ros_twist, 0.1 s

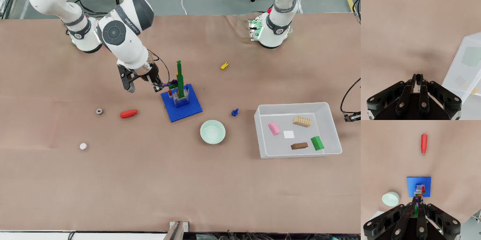R 417 -63 231, -8 25 -97, -93 -36 -1, 8. L 514 800 60, -14 -5 -99, 31 -95 1, 14. Camera 871 50 1022, -35 -4 -94, 0 100 -4

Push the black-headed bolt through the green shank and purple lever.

right_twist: {linear: {x: 0.000, y: 0.000, z: 0.000}, angular: {x: 0.00, y: 0.00, z: 0.00}}
right_gripper: {position: 0.000}
left_twist: {linear: {x: -0.071, y: -0.101, z: 0.090}, angular: {x: 0.00, y: 0.00, z: 0.00}}
left_gripper: {position: 0.000}
